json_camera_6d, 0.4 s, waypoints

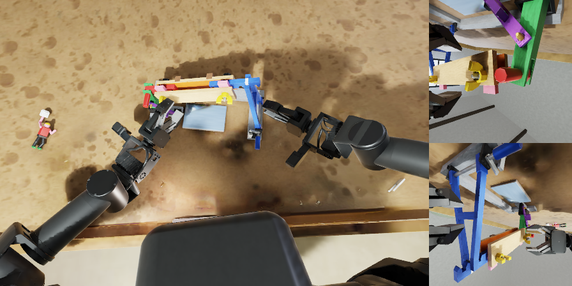R 166 -106 770, -77 -48 41, -29 -32 -90, 29. L -118 -104 754, 56 -81 14, -24 -32 -92, 68. Camera 848, 0 -31 -95
{"right": {"position": [0.166, -0.106, 0.770], "rotation": [-0.564, 0.819, -0.109, -0.287, -0.318, -0.903], "gripper": 0.029}, "left": {"position": [-0.118, -0.104, 0.754], "rotation": [-0.791, -0.485, 0.373, -0.237, -0.318, -0.918], "gripper": 0.068}}

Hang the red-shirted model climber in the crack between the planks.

{"right": {"position": [0.169, -0.105, 0.769], "rotation": [-0.566, 0.817, -0.110, -0.286, -0.320, -0.903], "gripper": 0.030}, "left": {"position": [-0.151, -0.077, 0.746], "rotation": [-0.866, -0.466, 0.181, -0.013, -0.341, -0.940], "gripper": 0.042}}
